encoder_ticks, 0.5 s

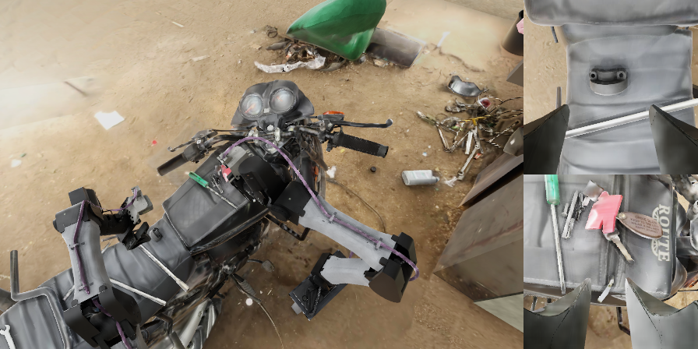R joints 16 67 63 -29 15 -5, 344 -209 237, 85 -3 -53, 11 -97 22, 30. L joints -9 139 135 -82 39 81, 463 108 102, -3 -63 -78, -100 3 2, 70. Camera -5 4 960, 40 -32 -86, -62 -78 0
2227,2811,2762,1716,2218,1990,30,1948,3628,3588,1118,2489,2966,70

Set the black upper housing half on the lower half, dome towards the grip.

2226,2823,2764,1716,2242,1983,30,1938,3649,3587,1129,2502,2971,70
